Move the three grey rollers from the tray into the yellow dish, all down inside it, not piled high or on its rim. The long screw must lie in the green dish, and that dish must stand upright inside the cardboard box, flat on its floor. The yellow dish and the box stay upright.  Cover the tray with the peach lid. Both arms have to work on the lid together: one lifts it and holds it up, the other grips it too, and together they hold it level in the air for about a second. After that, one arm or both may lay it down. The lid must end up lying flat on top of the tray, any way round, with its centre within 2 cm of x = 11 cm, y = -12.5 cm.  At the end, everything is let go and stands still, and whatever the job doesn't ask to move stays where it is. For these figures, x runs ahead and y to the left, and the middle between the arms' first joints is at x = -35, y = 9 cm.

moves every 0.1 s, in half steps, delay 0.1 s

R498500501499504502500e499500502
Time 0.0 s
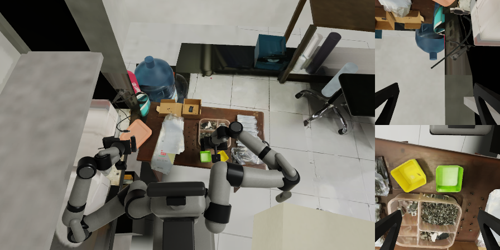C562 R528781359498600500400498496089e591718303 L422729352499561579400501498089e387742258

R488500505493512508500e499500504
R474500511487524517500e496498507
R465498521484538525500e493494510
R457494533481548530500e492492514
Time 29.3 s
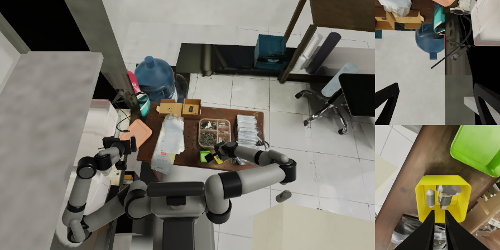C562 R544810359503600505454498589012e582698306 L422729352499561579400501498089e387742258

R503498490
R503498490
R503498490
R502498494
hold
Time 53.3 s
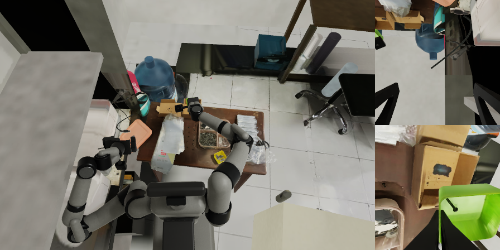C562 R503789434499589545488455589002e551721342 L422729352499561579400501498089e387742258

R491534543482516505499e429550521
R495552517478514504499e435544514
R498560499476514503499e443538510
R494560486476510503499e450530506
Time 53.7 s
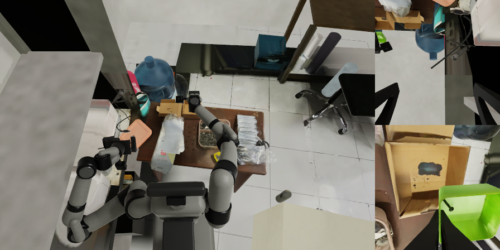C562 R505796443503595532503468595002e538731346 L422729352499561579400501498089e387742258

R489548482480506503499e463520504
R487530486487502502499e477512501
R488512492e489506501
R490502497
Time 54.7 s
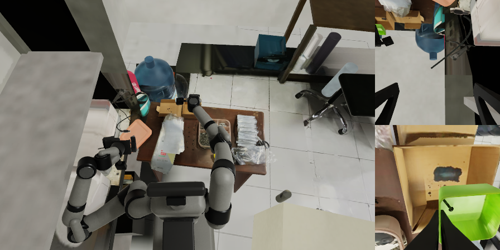C562 R504803441502597523506477597002e532734347 L422729352499561579400501498089e387742258

hold
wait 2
R495510503
R488520505
R486518504
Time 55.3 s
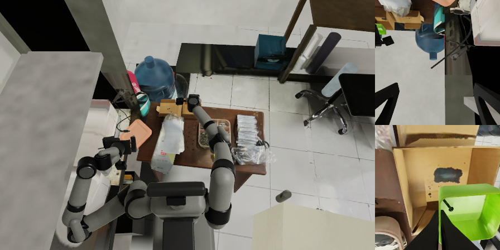C562 R504804441502598522506478597002e531734347 L422729352499561579400501498089e387742258

R488518507
R495522509
R498522506
R495526503
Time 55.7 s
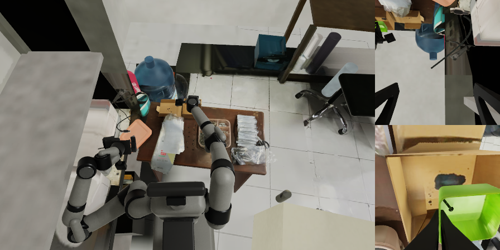C562 R503809441502598521506479597002e526734348 L422729352499561579400501498089e387742258

R494524507
R494520505
R493524502
R494526505
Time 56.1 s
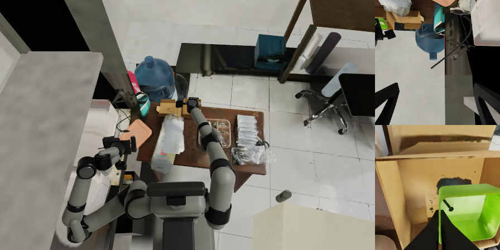C562 R503813442502598521506478597002e522735348 L422729352499561579400501498089e387742258

R495526503
R490522499
R486514498
R487502500
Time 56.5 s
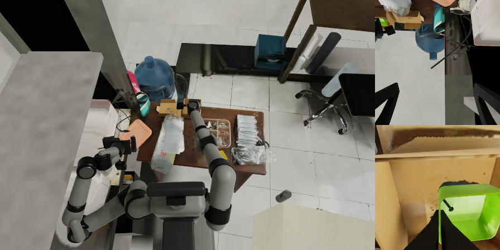C562 R504818442503598522507478597002e518740347 L422729352499561579400501498089e387742258

R489500501
hold
hold
R496498499502500501514
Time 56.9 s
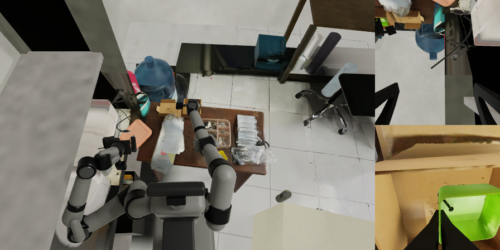C562 R503818442503597522506478597002e517741347 L422729352499561579400501498089e387742258

R498498499502500501510
R509498505502504501507
R511498505
hold
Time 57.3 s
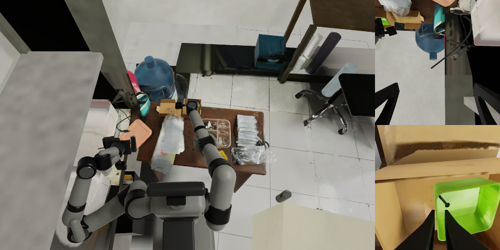C562 R504818442503597522507478597011e517740347 L422729352499561579400501498089e387742258

R492500500
R503498503
hold
R498494499
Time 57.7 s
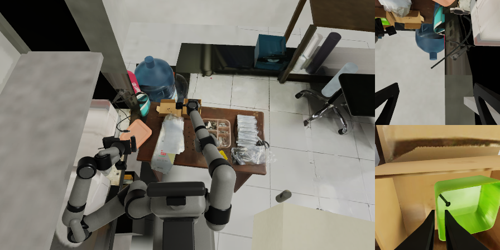C562 R503818442502597523507477597011e518740347 L422729352499561579400501498089e387742258

R496488499
R505480504
R519478508
R522480504
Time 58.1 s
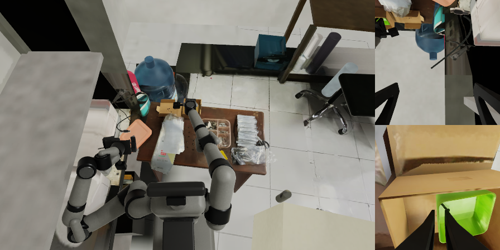C562 R499816442500597523505477597011e519738347 L422729352499561579400501498089e387742258

R513476500
R512468503e515470506
R514464508e513470506
R512460510
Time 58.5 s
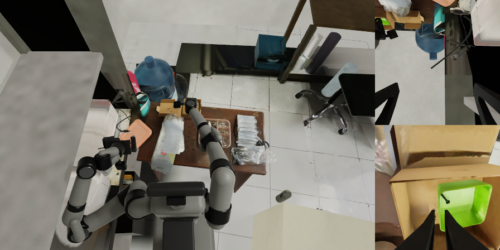C562 R500812441500598522505478597011e522734348 L422729352499561579400501498089e387742258

R513468504
R510468503499500498526
R510468501498500499526
R504478501500502500514
